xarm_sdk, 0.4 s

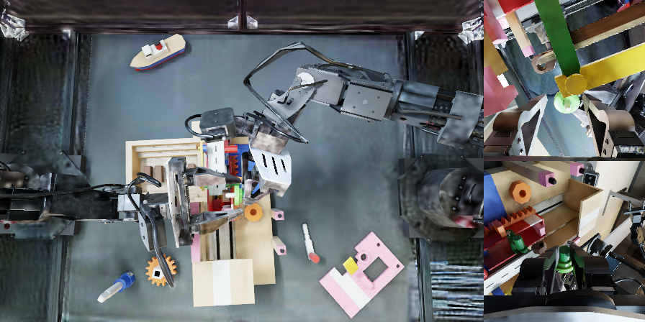R 6 -12 213, -67 37 -64, -70 -5 71, 13. L -3 11 206, 6 -100 0, 93 5 36, 47. Camera 0 1 699, 12 0 -99, 1 -100 0
right.set_servo_cartesian([5.6, -11.9, 212.6, 132.2, 17.2, -103.7])
right.set_gripper_position(176)
left.set_servo_cartesian([-2.8, 11.1, 205.5, 90.2, 68.9, 3.6])
left.set_gripper_position(654)

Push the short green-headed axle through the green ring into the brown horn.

right.set_servo_cartesian([4.8, -13.9, 210.7, 132.3, 16.8, -103.5])
right.set_gripper_position(0)
left.set_servo_cartesian([-3.2, 38.3, 206.1, 90.2, 68.9, 3.6])
left.set_gripper_position(658)
